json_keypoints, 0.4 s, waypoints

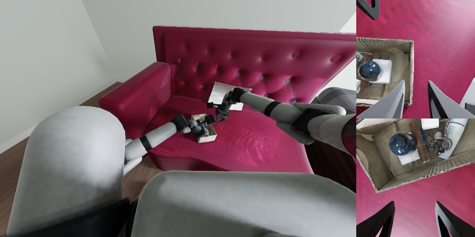R 554 -195 121, -16 22 -96, 96 -19 -21, 49. L 446 -100 118, 15 -69 -71, -97 -23 1, 28. Base. Camera 65 62 643, 69 1 -72, 2 -100 0
{"right": {"points": [573.3, -221.3, 236.8, 520.5, -188.5, 128.5, 587.0, -201.5, 114.3]}, "left": {"points": [427.7, -18.0, 203.5, 422.4, -105.9, 118.5, 469.3, -95.0, 118.0]}, "base": [0.0, 0.0, 0.000]}

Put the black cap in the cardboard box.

{"right": {"points": [574.0, -228.3, 238.0, 520.9, -195.6, 129.7, 587.8, -208.9, 115.4]}, "left": {"points": [425.5, -7.3, 221.5, 419.4, -95.2, 136.3, 468.1, -83.9, 135.9]}}
